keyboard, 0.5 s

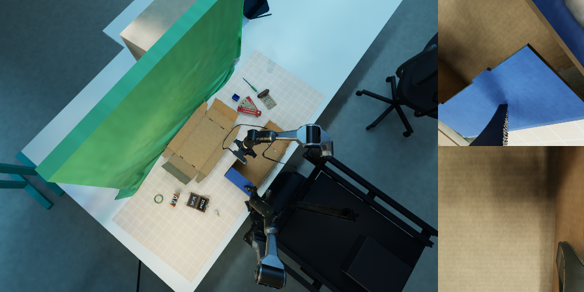R 137 1169 207, -13 98 -18, -78 2 63, 2. L 159 1155 -26, -36 85 39, 7 44 -90, 86. Camera 1218, 0 98 21, 100 0 0

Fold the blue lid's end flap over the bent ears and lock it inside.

R> x2 L> d15 w4 i2 q19 l8
